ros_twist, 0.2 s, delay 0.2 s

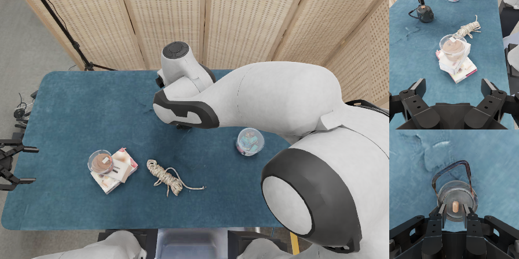R 523 63 108, -1 0 -100, 66 -75 0, 26. L 256 493 215, 15 -69 -71, -98 -22 0, 85. Camera 140 -3 854, 37 2 -93, 5 -100 0

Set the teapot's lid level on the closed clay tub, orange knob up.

right_twist: {linear: {x: -0.005, y: -0.003, z: -0.037}, angular: {x: 0.00, y: 0.00, z: 0.00}}
right_gripper: {position: 0.026}
left_twist: {linear: {x: 0.000, y: 0.000, z: 0.000}, angular: {x: 0.00, y: 0.00, z: 0.00}}
left_gripper: {position: 0.085}
